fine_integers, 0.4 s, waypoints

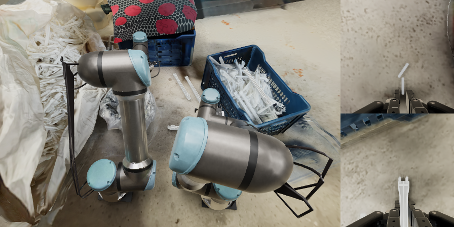R 320 -177 23, 0 -2 -100, -100 0 0, 16. L 688 188 15, 1 2 -100, -64 77 0, 14. Camera -156 -32 953, 52 3 -85, 7 -100 0
32048,-17671,2275,22087,-22149,263,1626,68817,18805,1452,-10594,29363,190,1364

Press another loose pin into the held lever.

32041,-17672,2271,22083,-22144,252,33,68922,18833,1495,-10549,29342,170,1409
